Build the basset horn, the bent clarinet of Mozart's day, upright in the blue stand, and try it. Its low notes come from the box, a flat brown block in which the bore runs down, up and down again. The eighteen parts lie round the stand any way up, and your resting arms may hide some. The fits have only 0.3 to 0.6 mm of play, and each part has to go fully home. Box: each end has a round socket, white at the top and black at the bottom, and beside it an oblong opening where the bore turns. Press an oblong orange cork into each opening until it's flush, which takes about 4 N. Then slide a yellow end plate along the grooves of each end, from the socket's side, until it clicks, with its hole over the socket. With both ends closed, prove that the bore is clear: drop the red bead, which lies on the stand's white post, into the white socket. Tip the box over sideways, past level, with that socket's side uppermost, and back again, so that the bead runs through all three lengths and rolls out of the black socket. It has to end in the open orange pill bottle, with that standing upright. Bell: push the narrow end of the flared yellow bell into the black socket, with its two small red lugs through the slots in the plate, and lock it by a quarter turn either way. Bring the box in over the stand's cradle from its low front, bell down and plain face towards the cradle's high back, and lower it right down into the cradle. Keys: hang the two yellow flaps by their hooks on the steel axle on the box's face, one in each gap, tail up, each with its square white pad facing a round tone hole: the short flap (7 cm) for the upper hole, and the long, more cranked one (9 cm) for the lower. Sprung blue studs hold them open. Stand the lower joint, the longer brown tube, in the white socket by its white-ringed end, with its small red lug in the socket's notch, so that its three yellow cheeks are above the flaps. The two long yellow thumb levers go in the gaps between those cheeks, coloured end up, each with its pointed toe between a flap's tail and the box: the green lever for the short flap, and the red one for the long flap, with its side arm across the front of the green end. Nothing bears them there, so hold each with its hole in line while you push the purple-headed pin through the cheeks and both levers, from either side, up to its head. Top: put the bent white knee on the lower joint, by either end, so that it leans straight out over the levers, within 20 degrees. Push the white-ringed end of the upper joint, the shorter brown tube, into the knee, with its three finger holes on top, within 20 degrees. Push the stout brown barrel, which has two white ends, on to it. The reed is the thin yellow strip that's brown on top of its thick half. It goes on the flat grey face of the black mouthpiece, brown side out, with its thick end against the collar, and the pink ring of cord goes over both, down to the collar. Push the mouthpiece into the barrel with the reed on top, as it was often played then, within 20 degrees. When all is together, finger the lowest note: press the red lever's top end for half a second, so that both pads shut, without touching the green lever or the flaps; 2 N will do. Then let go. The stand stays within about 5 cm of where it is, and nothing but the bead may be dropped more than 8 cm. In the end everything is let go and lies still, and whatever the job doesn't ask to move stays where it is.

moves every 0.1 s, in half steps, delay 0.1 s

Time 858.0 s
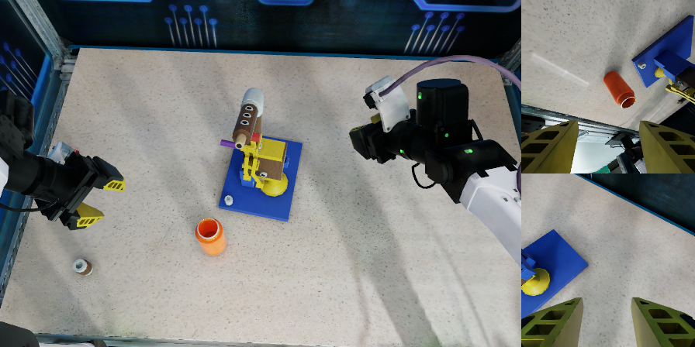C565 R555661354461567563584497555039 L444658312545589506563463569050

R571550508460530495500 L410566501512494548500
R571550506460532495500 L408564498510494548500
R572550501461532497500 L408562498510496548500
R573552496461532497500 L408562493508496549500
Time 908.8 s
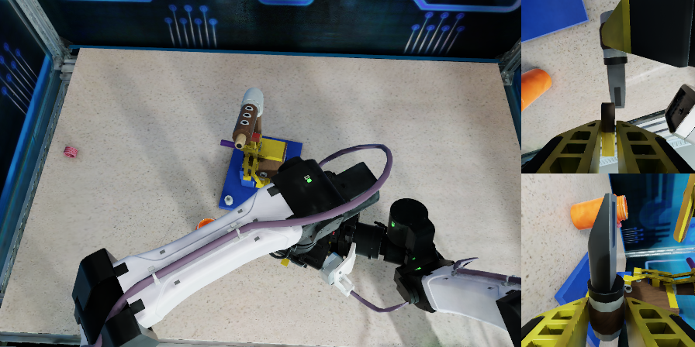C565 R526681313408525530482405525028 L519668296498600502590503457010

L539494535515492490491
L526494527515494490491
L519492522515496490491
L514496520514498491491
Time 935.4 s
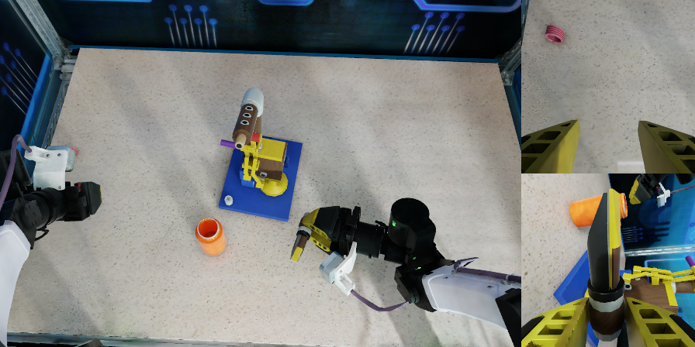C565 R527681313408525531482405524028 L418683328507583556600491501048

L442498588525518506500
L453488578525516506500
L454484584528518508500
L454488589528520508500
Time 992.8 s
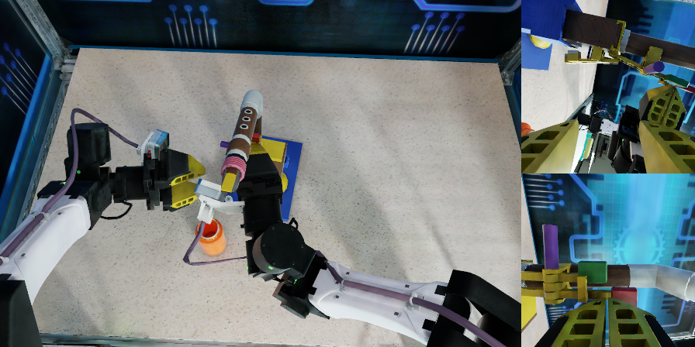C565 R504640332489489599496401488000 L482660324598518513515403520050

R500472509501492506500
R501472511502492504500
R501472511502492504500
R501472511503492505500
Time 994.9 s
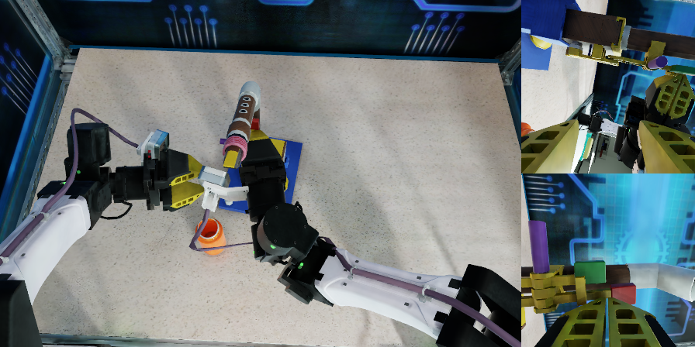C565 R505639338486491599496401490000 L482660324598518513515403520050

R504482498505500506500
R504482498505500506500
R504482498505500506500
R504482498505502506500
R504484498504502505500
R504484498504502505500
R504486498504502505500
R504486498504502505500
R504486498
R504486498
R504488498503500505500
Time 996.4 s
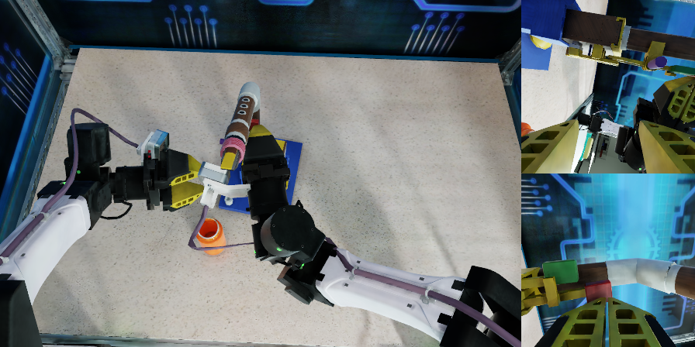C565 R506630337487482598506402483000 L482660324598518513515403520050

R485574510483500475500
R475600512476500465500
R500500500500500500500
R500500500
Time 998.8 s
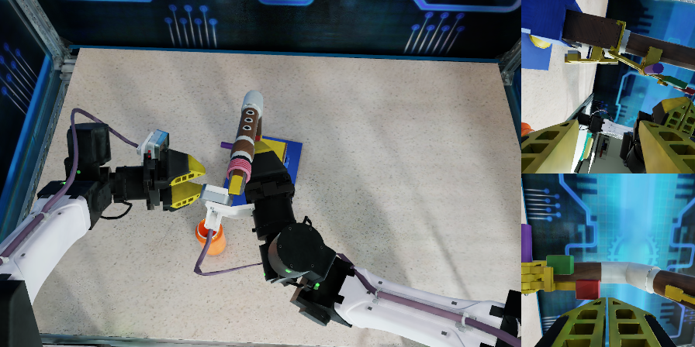C565 R505632329479490597497401489000 L482660324598518513515403520050

R488544497491496491500
R488548499491496491500
R488550499491496491500
R488548497493496490500
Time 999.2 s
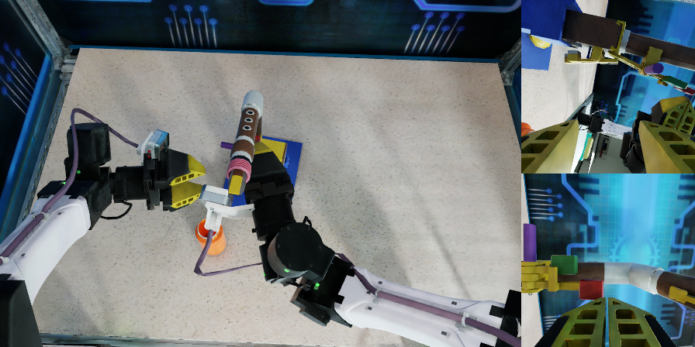C565 R505633329479491597496401490000 L482660324598518513515403520050

R488546497493496490500
R489544496493496490500
R489542496493496490500
R489542496493496490500
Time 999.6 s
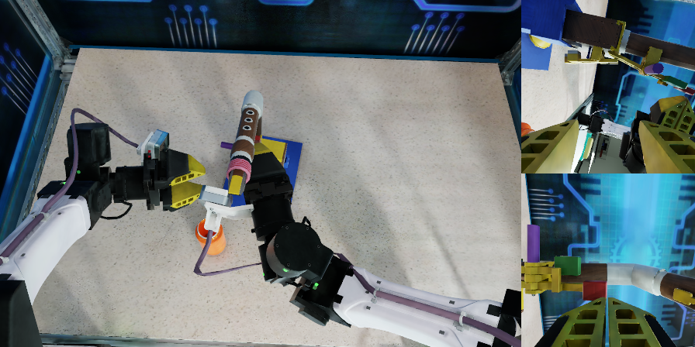C565 R505634329479491597496401490000 L482660324598518513515403520050

R490536498494496492500
R492526497496496495500
R495510498
R496502497
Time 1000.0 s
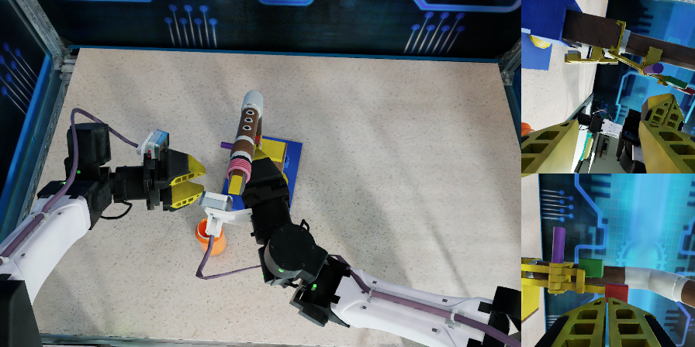C565 R504639329478495597492401493000 L482660324598518513515403520050

hold
hold
R500492500
R501484502502502504500
R501482506
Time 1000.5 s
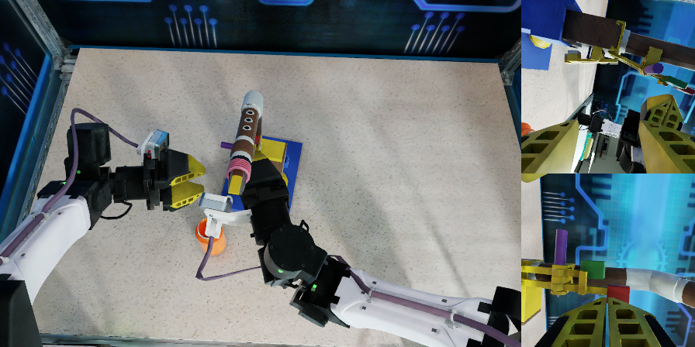C565 R504639329477495597492401493000 L482660324598518513515403520050

R503478510503504505500
R502478513503504505500
R502476513503504505500
R502476513503504505500
R503474510503504507500
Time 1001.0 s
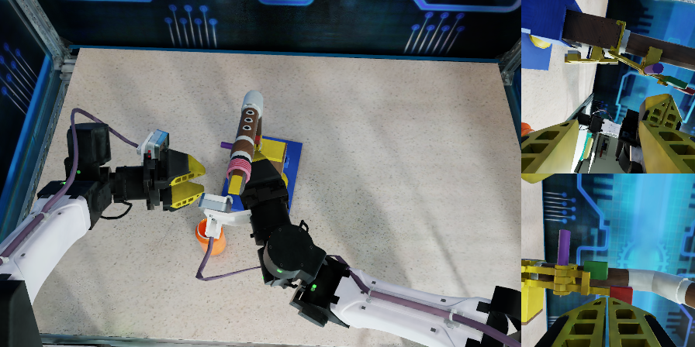C565 R504640329477496597491401494000 L482660324598518513515403520050

R503472510503504507500
R503472510503504507500
R502476508503502507500
R503486505
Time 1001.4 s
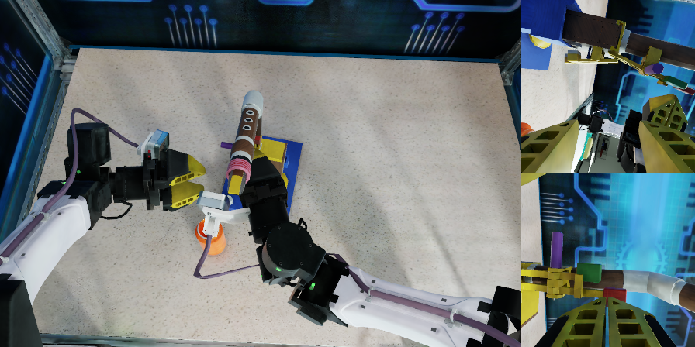C565 R503638329477495597493400493000 L482660324598518513515403520050

R504494505
R504496505
R504496505
R504496503
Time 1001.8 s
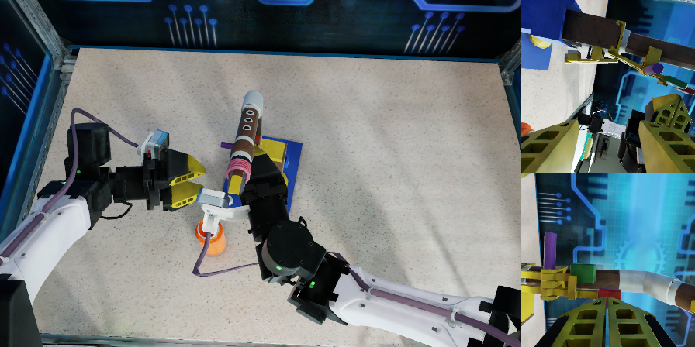C565 R503637329477494597494400493000 L482660324598518513515403520050

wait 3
R501496502
R502496504500502500500
R502496508
R502498508
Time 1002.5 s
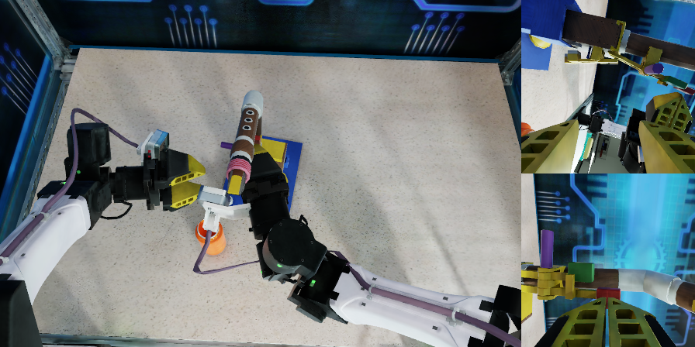C565 R504636330478494597495400492000 L482660324598518513515403520050

R503502510500504500500
R501506511
R501506511
R505504511
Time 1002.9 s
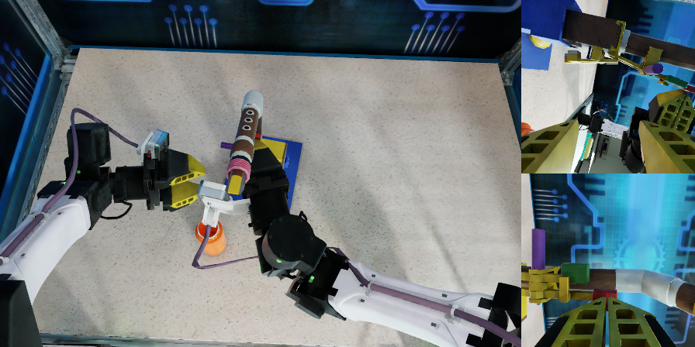C565 R504636332479493598495400492000 L482660324598518513515403520050

R505502511500504500500
R503500510
R501500511
R503502512500504500500
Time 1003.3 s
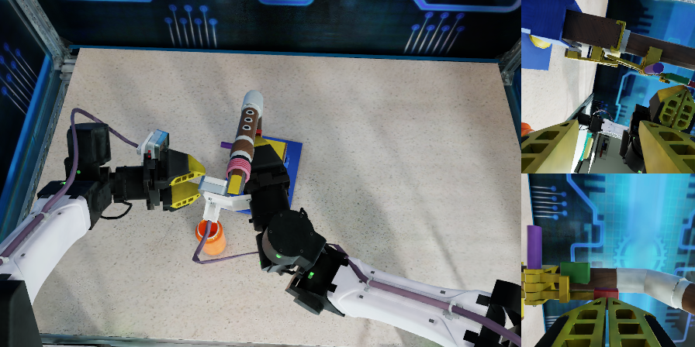C565 R504636333480493598495400492000 L482660324598518513515403520050

R503504512
R502506513
R504504513499504498500
R504504513
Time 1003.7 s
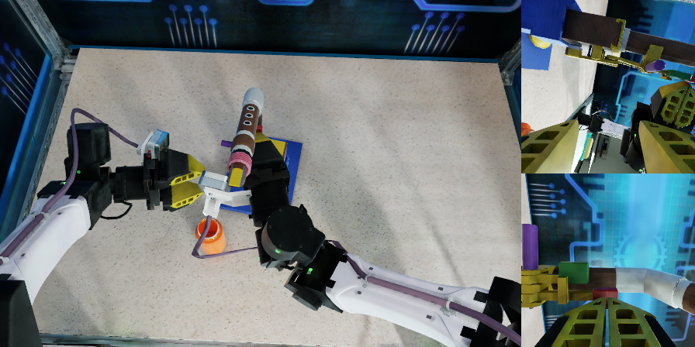C565 R505635335482493598496400492000 L482660324598518513515403520050

R504504513
R502504514499504498500
R501506511
R502506508
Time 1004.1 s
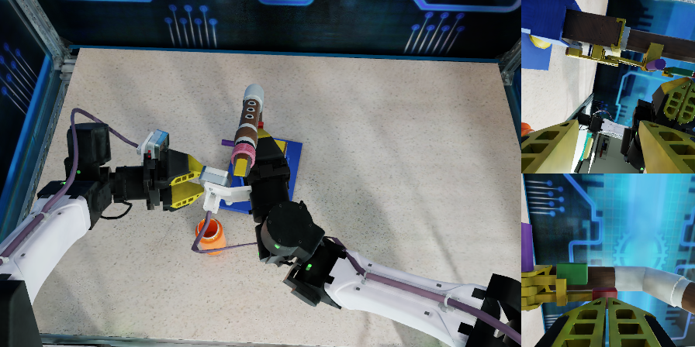C565 R505635336483492598496400492000 L482660324598518513515403520050

R503508505
R504508505
R504508505
R504508505
R504508505
R502508504
R502506504
R502506504
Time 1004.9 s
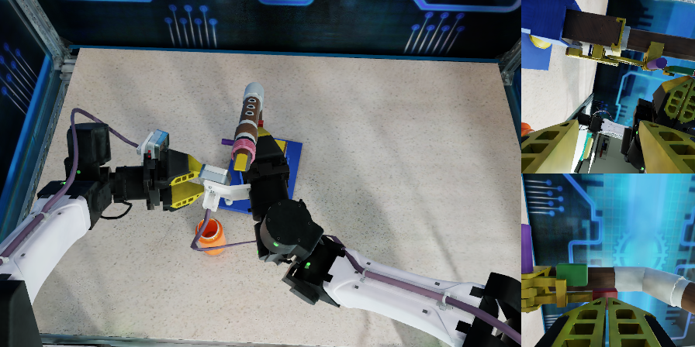C565 R505635337483492598496400492000 L482660324598518513515403520050

R504506503
R503504501
R501504502
R501504502
R501504502
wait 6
R502502504
R502500508500502500500
R503500512
R505498515
R506500513
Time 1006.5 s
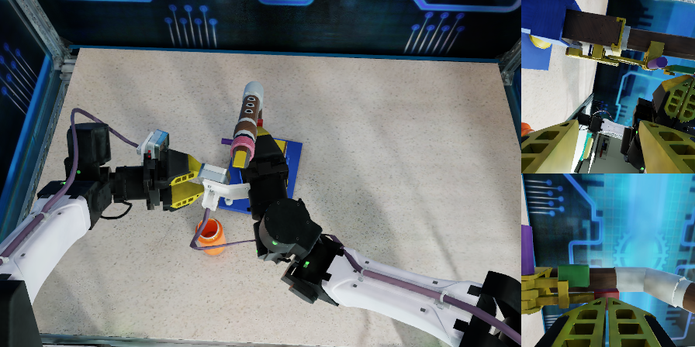C565 R505635337483492598496400492000 L482660324598518513515403520050

R506500513
R506500513
R506500513
R506500513
R508500512
R508500512
R508500512
R508500512
R508500512
R508500512
R508500512
R508500512
R508500512
R508500512
R508500512
R508500512
R507502505
R505502502
R504504494499500498500
R500504487499498498500
R498506481499496498500
R498506477499494498500
R497508470498494496500
R497510466498492496500
R495506462498492496500
R494500456499490498500
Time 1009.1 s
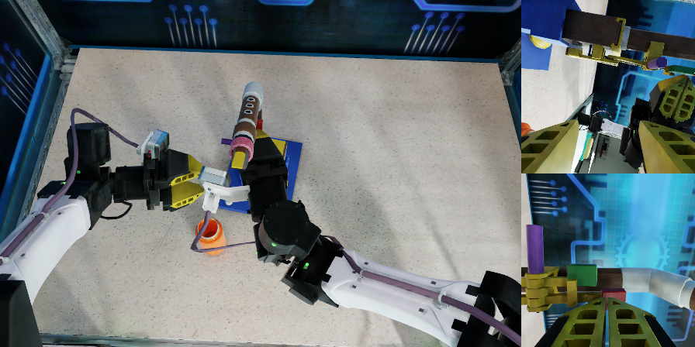C565 R505638337483494598494400493000 L482660324598518513515403520050

R494490452501490502500
R492484446502488504500
R495476438503486505500
R498472436503486507500
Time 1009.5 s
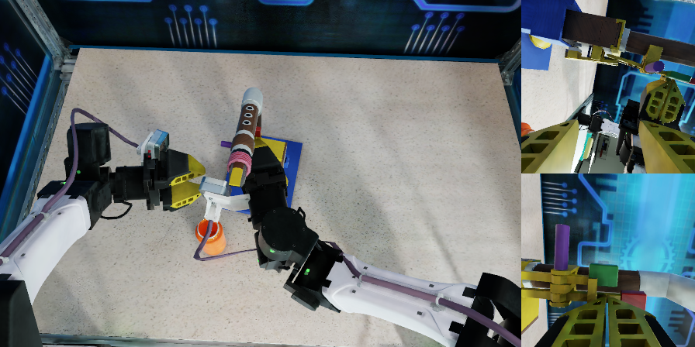C565 R504641334481497598490401495000 L482660324598518513515403520050

R503470441503488507500
R501470446503488507500
R501472451503488507500
R503474450503488507500
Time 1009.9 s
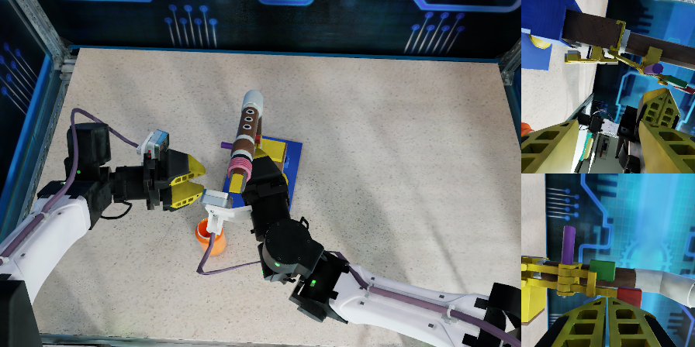C565 R504641330478498598490401495000 L482660324598518513515403520050

R502476448503488507500
R500476449503488507500
R499474452504490509500
R500472458504490509500
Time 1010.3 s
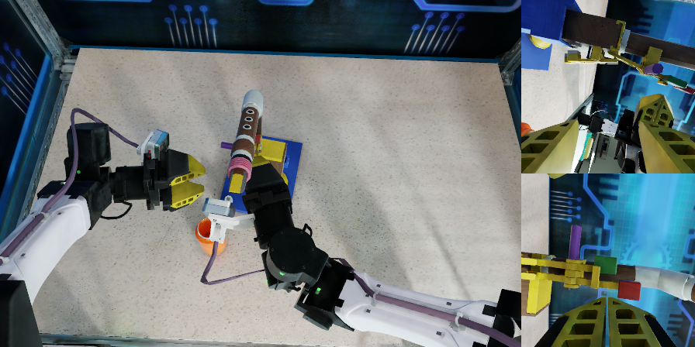C565 R505642327476498597489401496000 L482660324598518513515403520050

R500470462504492509500
R501468466504492509500
R501468466504492509500
R500470467504492509500
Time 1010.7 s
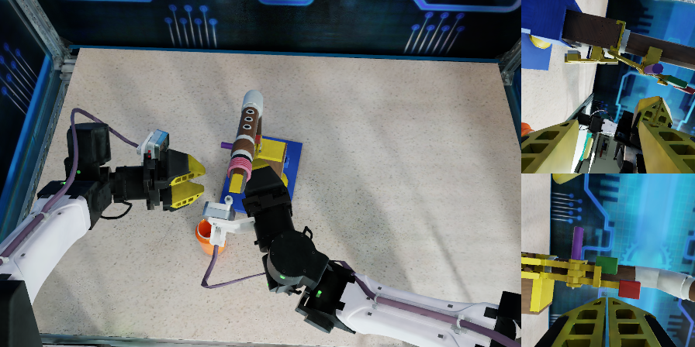C565 R505642326475499597488401496000 L482660324598518513515403520050

R500472467504492509500
R500474473504494509500
R501480484503496507500
R502490495
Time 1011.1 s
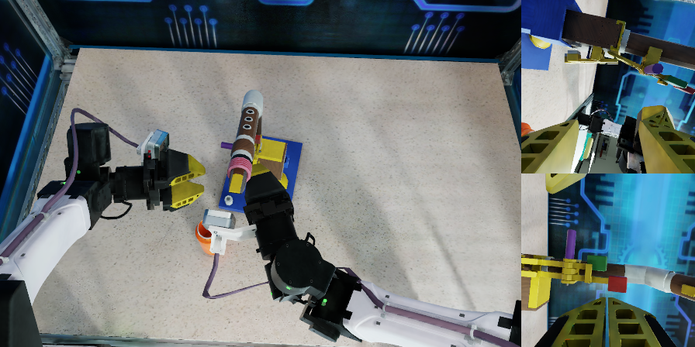C565 R505639323473497596491401494000 L482660324598518513515403520050

R500496500
R500496500
R500494500
hold
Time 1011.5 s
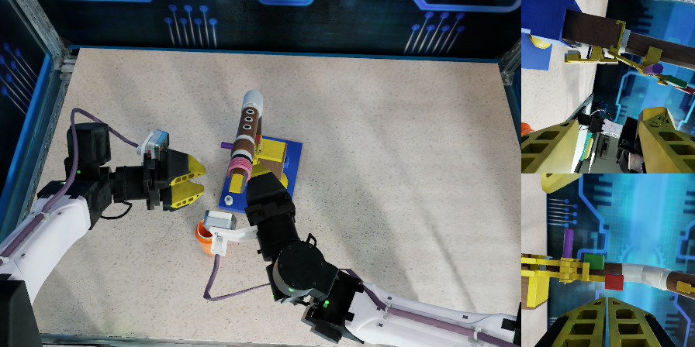C565 R505639322472496596492401494000 L482660324598518513515403520050

hold
hold
hold
hold
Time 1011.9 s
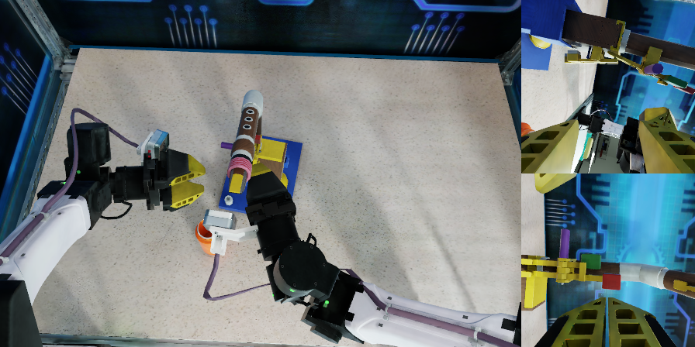C565 R505638322473495596493400493000 L482660324598518513515403520050

R500504487499498498540
R502506477499496498540
R503506470499494498528
R506498475
R507494481501496502500
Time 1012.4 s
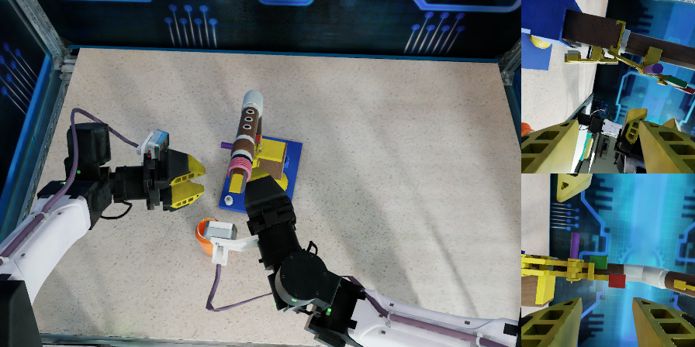C565 R505640319470497595491401494042 L482660324598518513515403520050

R505494482
R505498482500496500500
R504498480
R505496482500496500500
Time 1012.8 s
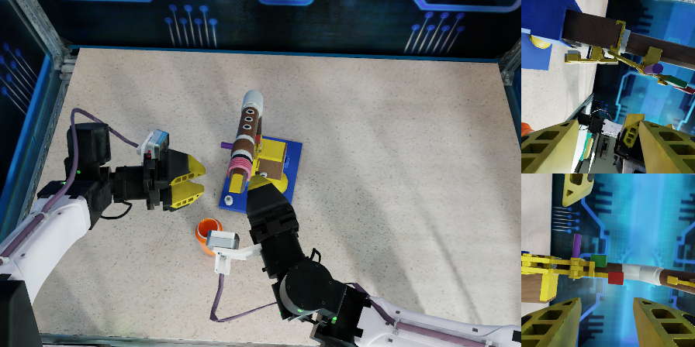C565 R505640316467497594492401494042 L482660324598518513515403520050

R505496487
R504496494
hold
hold
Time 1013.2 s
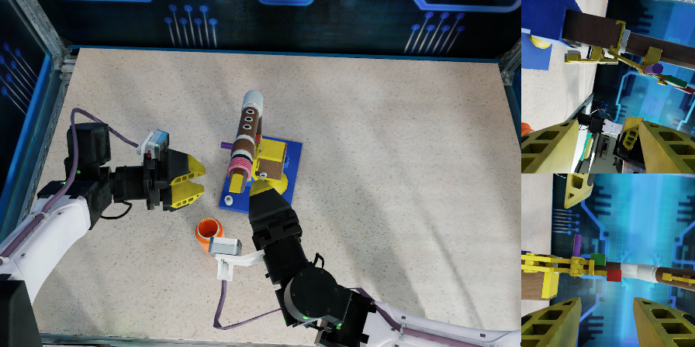C565 R505640314466496594492401493042 L482660324598518513515403520050

hold
hold
hold
hold
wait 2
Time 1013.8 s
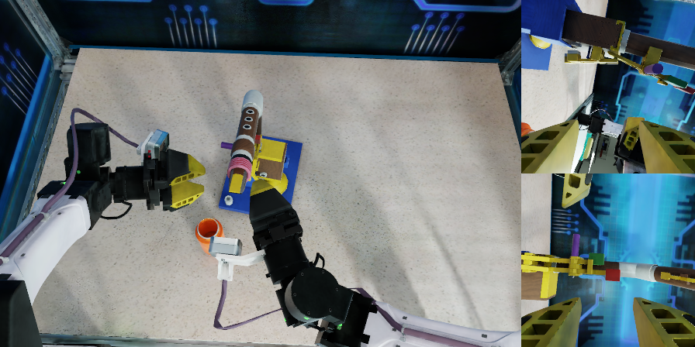C565 R506639314466496594492401493042 L482660324598518513515403520050

hold
hold
hold
hold
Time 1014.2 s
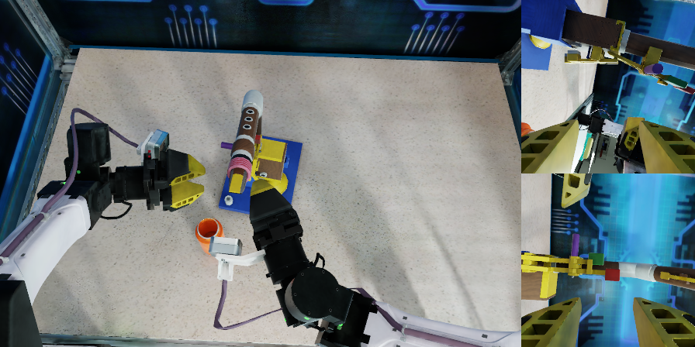C565 R506639314466496594493401493042 L482660324598518513515403520050

hold
hold
hold
hold
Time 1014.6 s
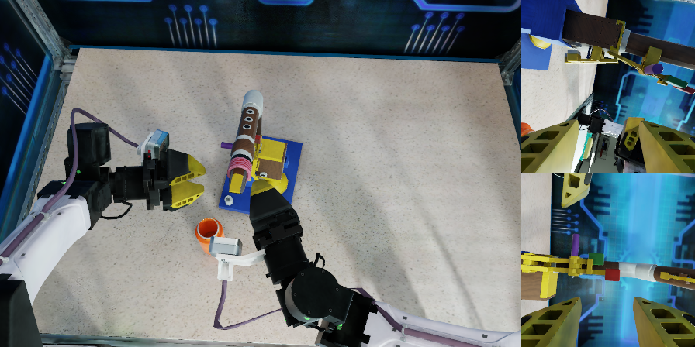C565 R506639314466496594493401493042 L482660324598518513515403520050

done
